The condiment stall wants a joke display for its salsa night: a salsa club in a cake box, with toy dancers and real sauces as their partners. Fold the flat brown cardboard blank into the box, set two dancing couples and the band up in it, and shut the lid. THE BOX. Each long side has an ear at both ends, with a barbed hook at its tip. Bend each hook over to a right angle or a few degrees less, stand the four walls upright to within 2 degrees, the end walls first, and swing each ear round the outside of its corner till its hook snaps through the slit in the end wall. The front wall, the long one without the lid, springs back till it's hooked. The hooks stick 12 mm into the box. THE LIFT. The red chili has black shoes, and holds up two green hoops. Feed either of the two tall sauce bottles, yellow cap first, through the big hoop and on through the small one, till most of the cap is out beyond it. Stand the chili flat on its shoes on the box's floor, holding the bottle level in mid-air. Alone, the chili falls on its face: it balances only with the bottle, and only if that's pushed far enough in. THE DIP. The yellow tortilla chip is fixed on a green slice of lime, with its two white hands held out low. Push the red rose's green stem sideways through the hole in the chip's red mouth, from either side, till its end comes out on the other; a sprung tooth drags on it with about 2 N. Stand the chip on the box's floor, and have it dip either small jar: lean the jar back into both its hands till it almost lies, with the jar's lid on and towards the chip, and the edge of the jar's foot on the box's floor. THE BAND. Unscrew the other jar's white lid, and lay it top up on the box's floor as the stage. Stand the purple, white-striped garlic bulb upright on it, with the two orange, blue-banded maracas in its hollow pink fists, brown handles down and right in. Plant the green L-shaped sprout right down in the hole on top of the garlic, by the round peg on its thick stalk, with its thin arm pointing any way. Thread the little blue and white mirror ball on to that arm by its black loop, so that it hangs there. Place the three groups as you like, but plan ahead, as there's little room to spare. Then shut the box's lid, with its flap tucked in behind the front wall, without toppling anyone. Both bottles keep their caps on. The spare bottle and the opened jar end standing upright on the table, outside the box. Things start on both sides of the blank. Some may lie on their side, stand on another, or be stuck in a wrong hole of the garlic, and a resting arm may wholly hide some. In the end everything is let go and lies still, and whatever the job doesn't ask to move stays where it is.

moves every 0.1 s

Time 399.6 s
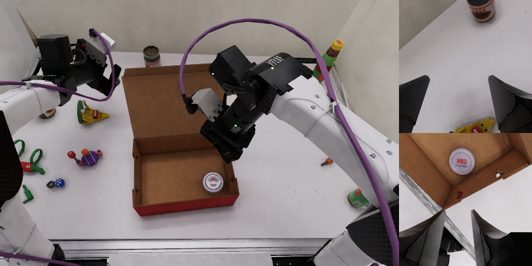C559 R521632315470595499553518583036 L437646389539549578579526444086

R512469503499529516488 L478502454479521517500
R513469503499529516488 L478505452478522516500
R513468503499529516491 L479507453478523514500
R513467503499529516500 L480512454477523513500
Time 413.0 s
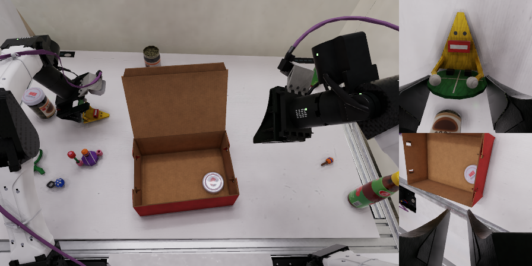C559 R536613317448579533585548521024 L414667366537593506513501401076

L499471499
L499466499
L499472495
L500491490495500500490
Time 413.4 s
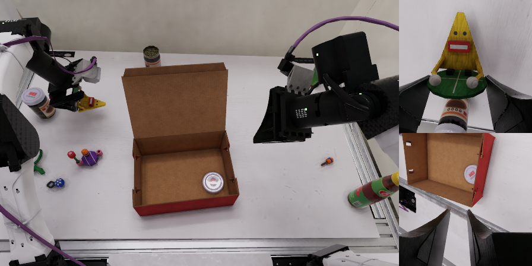C559 R536613317448579533585548521024 L413656368536593511513507401076

L500503489494500500490
L500510491494500500490
L499510494495500500490
L499510496496500500490
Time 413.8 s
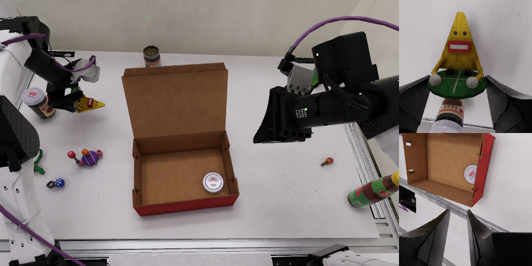C559 R536613317448579533585548521024 L414654366536593508513504401076

L499510497497500500490
L499510499
L499511499
L499510499
L499510499
L499511499
L499510499
L499510499
L499510499
L499510499
L499510499
L499510499
L499510499
L499510499
L499510499
L499509500
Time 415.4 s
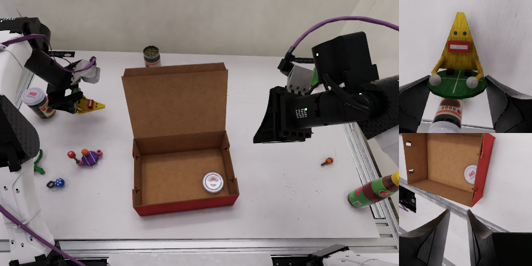C559 R536613317448579533585548521024 L414654365536593507513502401076

L499508501
L498507501
L498507501
L498507501
R486500502499501499500 L500498493503497499490
R472499504499503499500 L501489485507494498490
R460501501499503499500 L503480475512491497490
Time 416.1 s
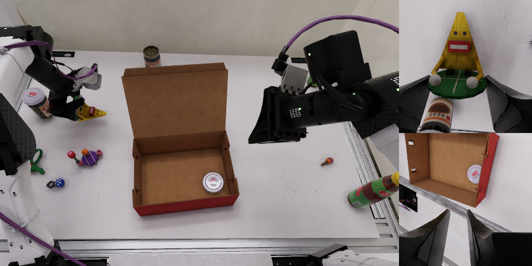C559 R531612316448579531585548522024 L415657359537593504515498401076

R456504498500504500500 L504462480521489496490
R463504499501506500500 L505459489525489496490
R469507505502505500500 L507463490526489494490
R474513510502504500500 L507472489524488492490
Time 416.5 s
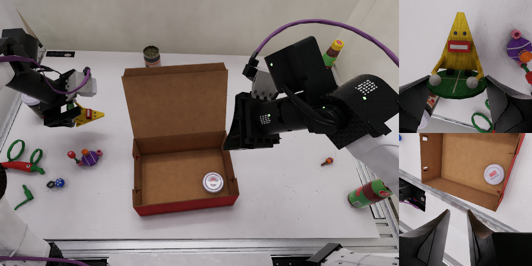C559 R519613313446579530584549523024 L419647348538590523524514404076

R480516513501504500500 L506481490520490492490
R486517513501504499500 L508477489521490490490
R490519511501504499500 L511473489523490489490
R494518510501503499500 L510478489521491489490
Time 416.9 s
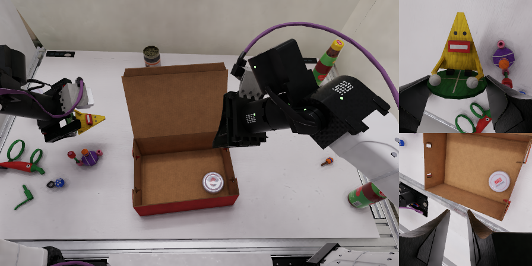C559 R514615315446578531584549523024 L423643339541583539534526410076

R497516507500503498500 L514475488521493488490
R498512506500503498500 L518474490522494487490
R499511505 L518480491519495487490
R500510504 L523480488519496485490
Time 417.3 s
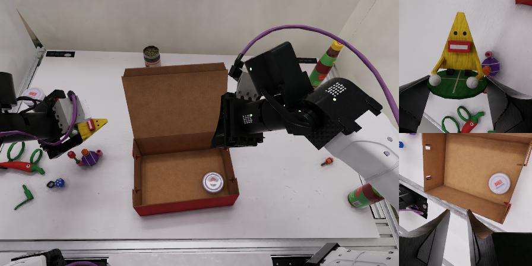C559 R513616316446578531584549523024 L428638331545571554543537417076

R500509504 L527478489520498483490
R500510504 L526483490518499484490
R501510504 L532483490517502483490
R500510504 L537482492517505482490
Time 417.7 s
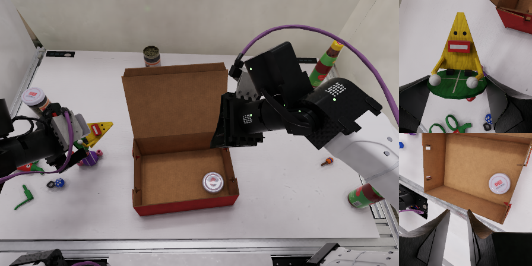C559 R513616316446578531584549522024 L436636325552556565550542424076

R501510504 L535485493515505483490
R501510504 L538486493514507482490
R501510504 L541485494513508481490
R501510503 L539487496512509483490
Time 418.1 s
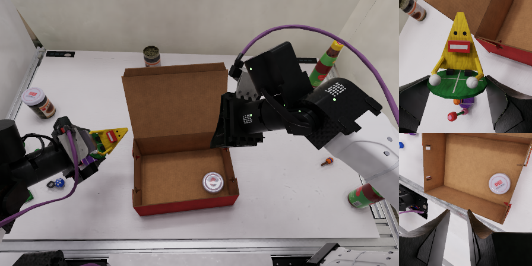C559 R513616316446578531584549522024 L448635320563541566552541425076

R500510503 L542488497510510482490
R500509503 L543487499510511482490
R500508502 L540488500509510483490
R500508502 L542489501508511483490
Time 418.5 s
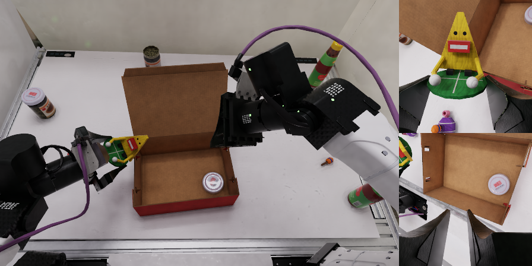C559 R513617316447578532585549522024 L461637316575529559549535420076

R501508502 L543487503507512482490
R501507502 L540488504507512484490
R501508502 L542489504506513484490
R501508501 L543489505505513483490
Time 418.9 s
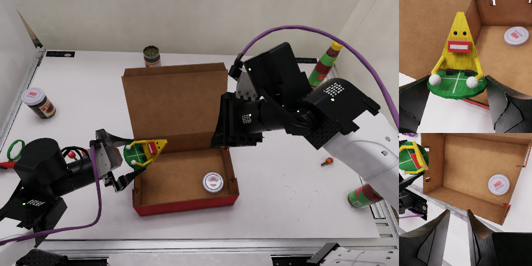C559 R513617316447578532585549522024 L473639315585520549543527414076

R501508501 L540486505507512484490
R501508501 L541487505506513484490
R501508501 L538485505506512484490
R501508501 L538484505506513484490
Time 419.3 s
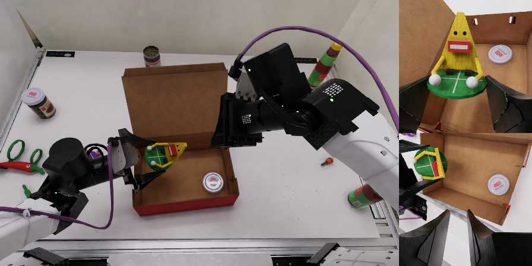C559 R513617316447579532585548522024 L486642315592512536534518408076

R501506501 L526481505507509487490
R500503501 L523476506509507488490
L520473507510506489490
L521479507508507490490
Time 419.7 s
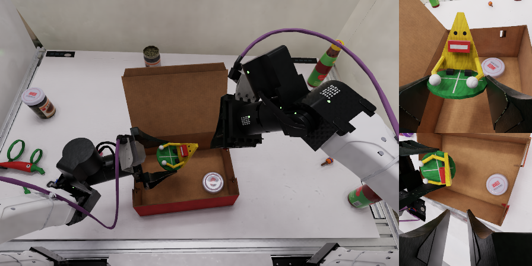C559 R514618317448579532585548521024 L492641315596504529528515405076

L518486506506506492490
L515487506506505492490
L512485504506504493490
L511486505506503493490
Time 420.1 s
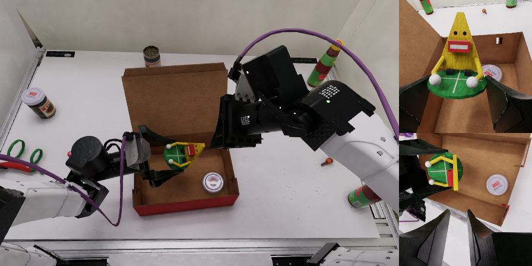C559 R514619317448579532585548521024 L496641316597500524523513404076

L510487505505503494490
L511489505505503494490
L510491505505503495490
L507491504505502495490
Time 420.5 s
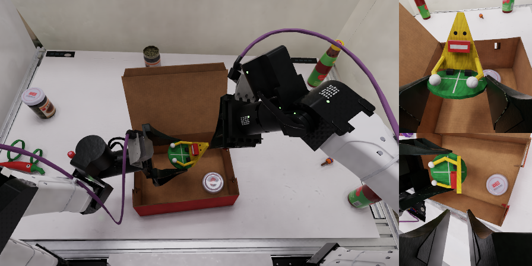C559 R514619317448579532585548521024 L499641316598498521521513403076

L505491504505501496490
L503490504505500496490
L502490504505500497490
L502491504505499497490
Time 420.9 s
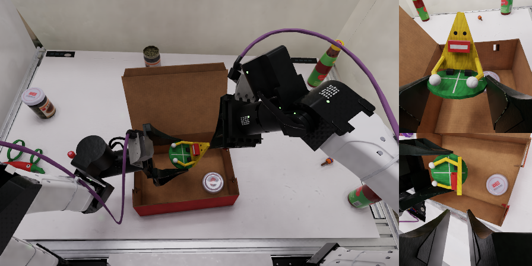C559 R514619317448579532585548521024 L499641316598497520520512403076

L502492505505499497490
L502492505505499497490
L502492505505499497490
L502492505505499498490
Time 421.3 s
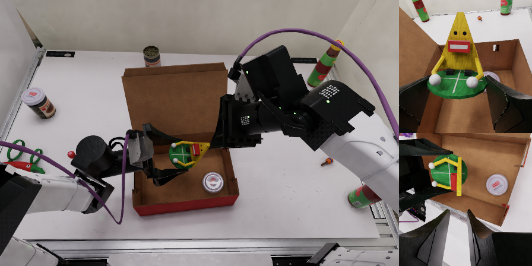C559 R514619317448579532585548521024 L499640316598496520520513403076

L502493505505499498490
L501494505504499498490
L501494504504499498490
L501495504504499498490
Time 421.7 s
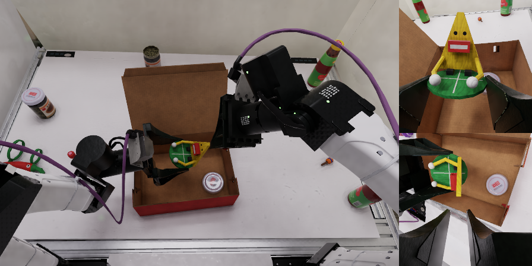C559 R514619317448579532585548521024 L500640316598496519520513403076

L501495504504499498490
L501495504504499498490
L501495504503499498490
L501495504503499498490
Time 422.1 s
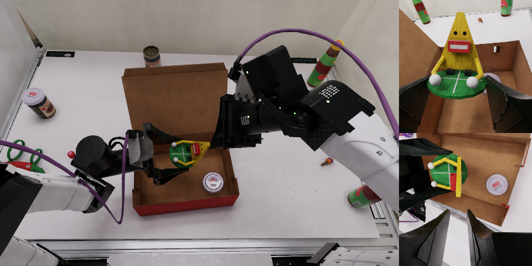C559 R514619317448579532585548521024 L500640316598495519520514403076

L501496504503499498490
L501496504503499498490
L501496504503499499490
L501495504503499499490
L500495504503499499490
L501495504503499499490
L501495504503499499490
L501495504503499499490
L500496504503499499490
L500496504503499499490
L500496503503499499490
L500496503503499499490
L500496503503499499490
L500496503503499499490
L500496503503499499490
L500497503503499499490
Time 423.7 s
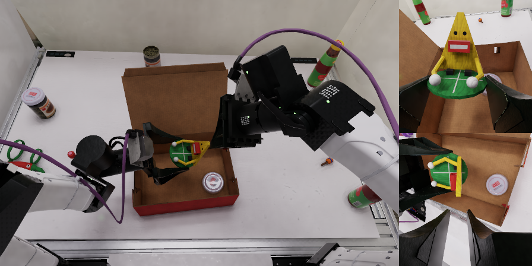C559 R514619317448579532585548521024 L500639316598495519520514403076

L500497502
L500498502
hold
hold
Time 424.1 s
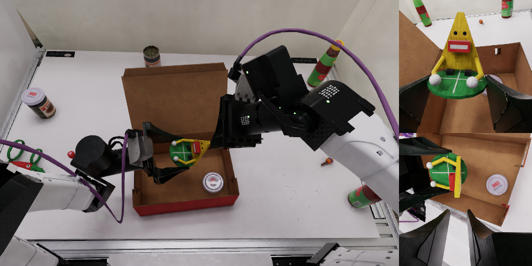C559 R514619317448579532585548521024 L500639316598494519520516403076

hold
hold
hold
hold
hold
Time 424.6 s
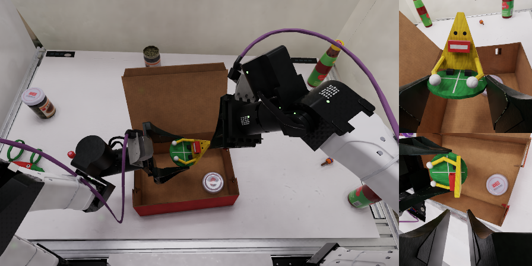C559 R514619317448579532585548521024 L500639317598494519520516403076

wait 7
R495506504
R491511507501500501500
R491512508
R491513508
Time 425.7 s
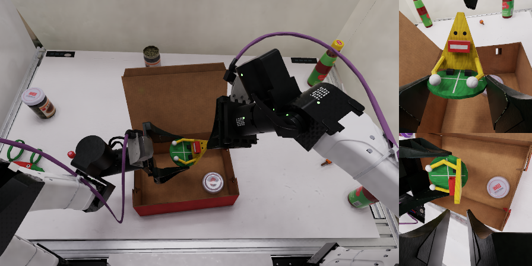C559 R512621318448579532585548521024 L500639317598494519520517403076

R491510509
R491509509
R493508507
R495507506501502500500
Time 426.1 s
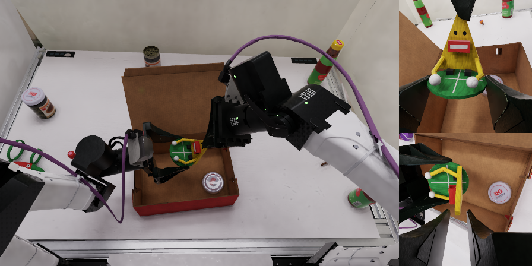C559 R509624320447579532585548522024 L500639317598494519520517403076

R495507505
R496506504
R496508504
R496509505
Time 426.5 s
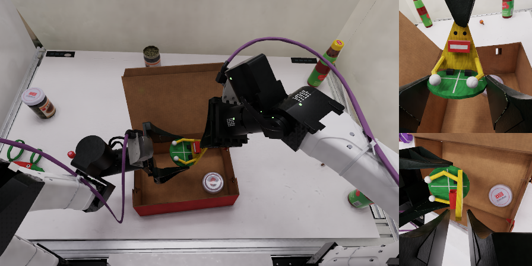C559 R508625321447578533585548521024 L500639317598494519520517403076

R497507504
R498505503
R499503502
R499502502
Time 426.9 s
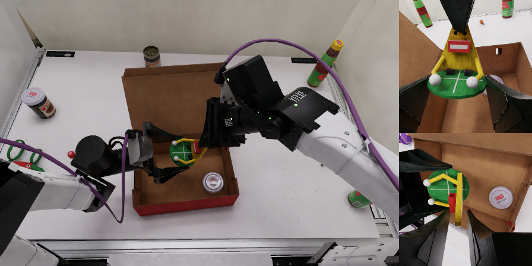C559 R507626321447578533585548521024 L500639317598494519520517403076

R500503501
R500503501
R500503501
R500502501
R500502501
R500502501
R500502501
R500502501
R500502501
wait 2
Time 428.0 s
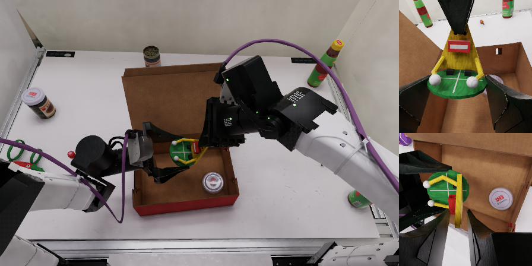C559 R507627322448578534585548521024 L500639317598494519520517403076

hold
hold
R501500499500500500476
R501500499500500500476
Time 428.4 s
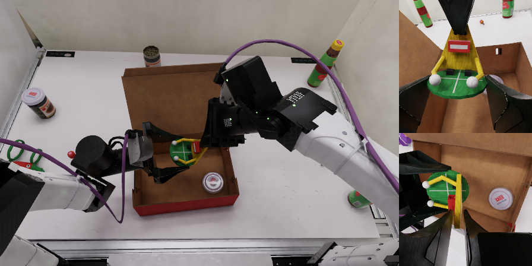C559 R507627322448578534585548521011 L500639317598494519520517403076

R500500499500500500485
R500499500500500500494
R500499500500500500494
R500499500500500500494
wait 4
L500500500500500500514
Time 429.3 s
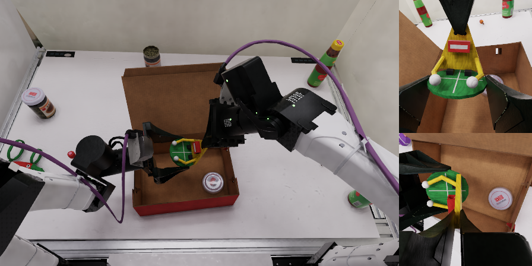C559 R507627322448579534585548521007 L500639317598494519520516403076

L500500500500500500512
L500500500500500500511
hold
R500498499
R500498499
R500498499 L492501499
R500498499 L483501498
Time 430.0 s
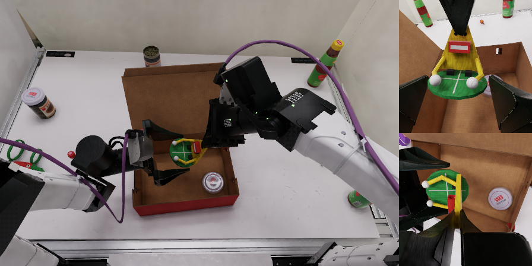C559 R507627322448579534586547521007 L500639317598494520521517404087

R500498499 L477502495
L474503492
L477502488
L482498488
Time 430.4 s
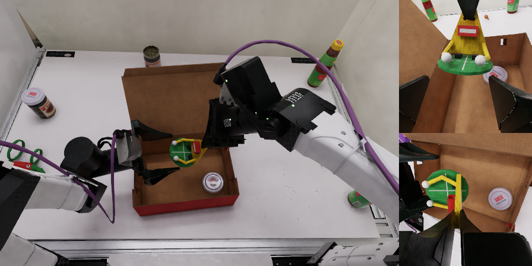C559 R507627322448579534586547520007 L493641318597495523523516404087

L486496487501503499500
L491496488500503499500
R500498500 L491497488500503500500
R500498500 L491498489500503500500
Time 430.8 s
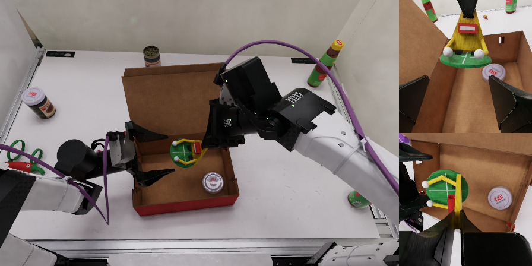C559 R507628321449579534586547520007 L490640317597494522523517404087

R500498500 L489499489
R500498500 L488500489
R500498500 L491500489
R500498500 L494499490
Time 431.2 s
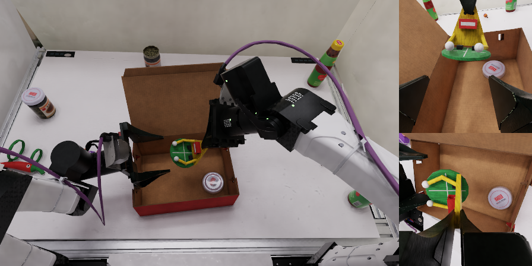C559 R507628321449579534586547520007 L487640317597494522523517404087

R500498500 L497498490
R500498500 L497498491
R500498501 L497499491
R500498501 L497499492
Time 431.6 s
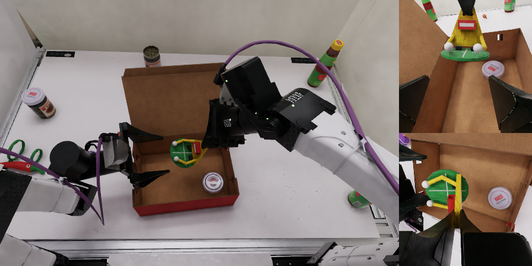C559 R507628321449579534586547520007 L487640316598494521522517404087

R500498501 L497500492
R500498501 L497500492
L497500492
L497500492
L497500492
L497500492
L497500492
L497500493
L497500492
L498500494
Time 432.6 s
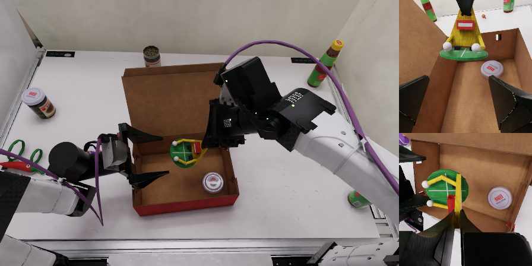C559 R507628321449579534586547520007 L487640315598494521522517404087

L499500495
L499500495
L499500495
L499500495
L499500495
L498500495
L499500496
L499500497
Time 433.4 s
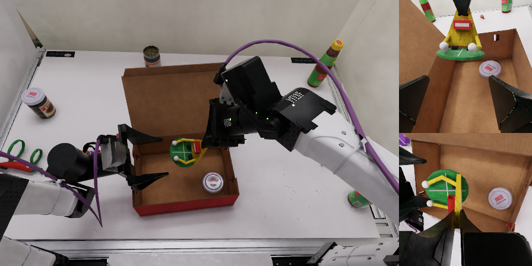C559 R507627322449579534586547520007 L487640314598494520521517404087

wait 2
L499501500
L498502501
L497503504499499501500
L496505507499499502500
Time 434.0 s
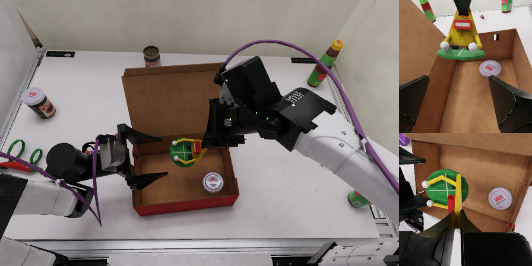C559 R507627322449579534586547520007 L486640315598494520521517404087

L495507511499498504500
L493509514498498505500
L491509518499497506500
L490509519499497507500
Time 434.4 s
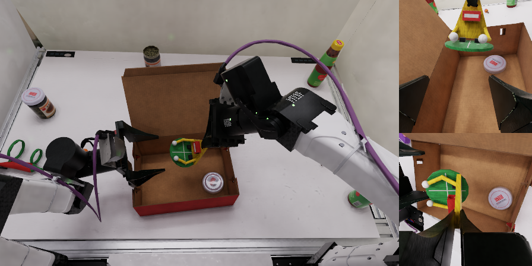C559 R507627322449579534586547520007 L484641318597498523523515404087

L488510520499497508500
L487511519499497508500
L485512519498497508500
L483513517497498509500
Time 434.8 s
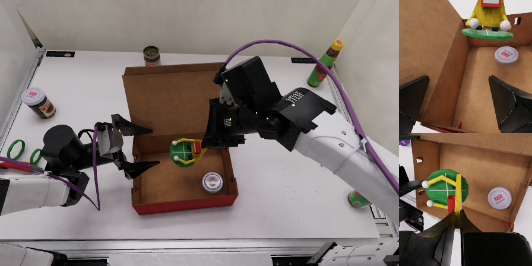C559 R507627322449579534586547520007 L479643324596504528527516405087

L482513517497498509500
L480511515497499509500
L479510512496499508500
L478510509495499508500
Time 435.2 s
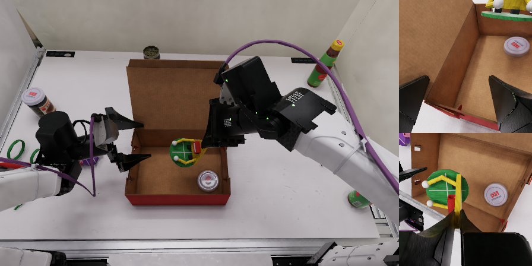C559 R507627322448579534586547520007 L473645329594512532530516406087

L477508506495500507500
L477505503495500507500
L477503499494501506500
L478500495494501505500
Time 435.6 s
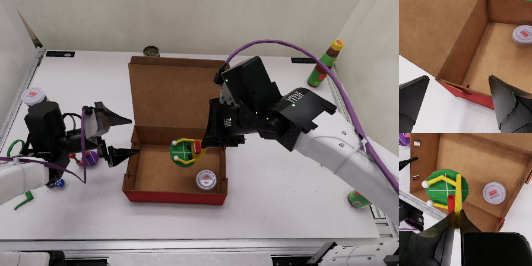C559 R507627322448579534586547520007 L464646333592519535533515407087

L479498491494502504500
L481496488494503502500
L482493486494503501500
L484490483494503500500
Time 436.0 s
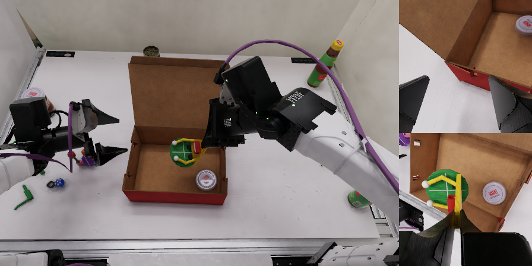C559 R507627322448579534586547520007 L456644332589525537535513407087

L485487481495503499500
L487483479495503498500
L489481478495503496500
L491480477495503495500
